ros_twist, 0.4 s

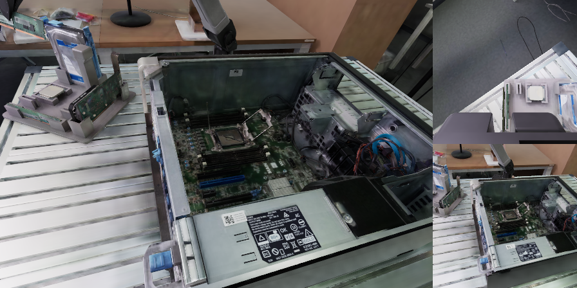R 394 -296 229, 18 -51 -84, -98 1 -21, 0. Camera 723 143 398, -69 -11 -71, -27 96 11

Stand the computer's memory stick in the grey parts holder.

twist: {linear: {x: 0.000, y: -0.019, z: -0.115}, angular: {x: 0.14, y: 0.19, z: -0.01}}
gripper: {position: 0.000}
